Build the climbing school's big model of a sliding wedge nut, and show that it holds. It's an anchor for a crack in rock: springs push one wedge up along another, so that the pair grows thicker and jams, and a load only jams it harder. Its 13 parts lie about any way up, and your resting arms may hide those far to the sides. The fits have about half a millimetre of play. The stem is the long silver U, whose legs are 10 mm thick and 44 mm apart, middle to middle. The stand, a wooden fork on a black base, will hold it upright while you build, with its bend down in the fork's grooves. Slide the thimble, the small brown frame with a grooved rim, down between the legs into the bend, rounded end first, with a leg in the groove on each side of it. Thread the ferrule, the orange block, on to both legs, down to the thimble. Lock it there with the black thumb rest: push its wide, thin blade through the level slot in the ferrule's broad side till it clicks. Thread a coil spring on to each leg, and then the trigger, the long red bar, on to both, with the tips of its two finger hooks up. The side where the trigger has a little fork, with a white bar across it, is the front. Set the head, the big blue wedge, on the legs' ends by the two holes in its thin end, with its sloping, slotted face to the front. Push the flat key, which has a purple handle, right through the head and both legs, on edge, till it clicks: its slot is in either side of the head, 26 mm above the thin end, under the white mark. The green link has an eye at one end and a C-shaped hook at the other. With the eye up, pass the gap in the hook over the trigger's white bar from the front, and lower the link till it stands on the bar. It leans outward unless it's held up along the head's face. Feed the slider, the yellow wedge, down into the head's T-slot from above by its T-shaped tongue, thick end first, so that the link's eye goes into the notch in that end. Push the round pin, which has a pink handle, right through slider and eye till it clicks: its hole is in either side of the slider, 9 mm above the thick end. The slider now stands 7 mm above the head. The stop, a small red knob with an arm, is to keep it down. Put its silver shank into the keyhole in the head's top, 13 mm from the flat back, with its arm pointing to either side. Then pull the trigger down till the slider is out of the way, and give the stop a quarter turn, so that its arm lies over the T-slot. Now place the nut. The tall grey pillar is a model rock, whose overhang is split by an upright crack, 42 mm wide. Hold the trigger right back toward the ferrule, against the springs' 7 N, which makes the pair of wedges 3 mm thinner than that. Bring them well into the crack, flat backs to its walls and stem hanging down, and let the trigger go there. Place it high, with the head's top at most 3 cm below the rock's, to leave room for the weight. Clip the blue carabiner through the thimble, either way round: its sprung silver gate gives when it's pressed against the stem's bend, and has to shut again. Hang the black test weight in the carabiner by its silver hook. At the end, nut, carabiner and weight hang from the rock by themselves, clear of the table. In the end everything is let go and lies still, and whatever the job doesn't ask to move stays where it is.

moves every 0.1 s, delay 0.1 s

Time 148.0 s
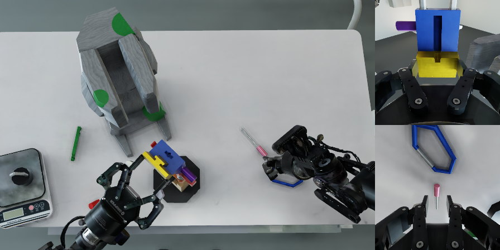C574 R558785310473590533423500437037e605681258 L485708288568474568429501571066e396705206

L501503500
hold
hold
hold
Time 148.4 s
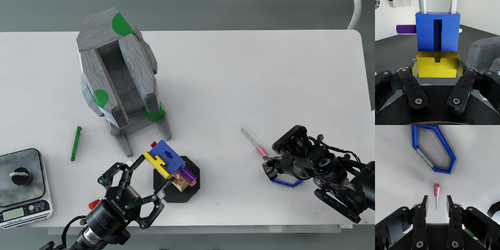C574 R558785310473590533423500437037e605681258 L485708288568474568429501571066e397707207

L502509501
L504517503501500499490
L505522504
L504520504501500500490
L503515503
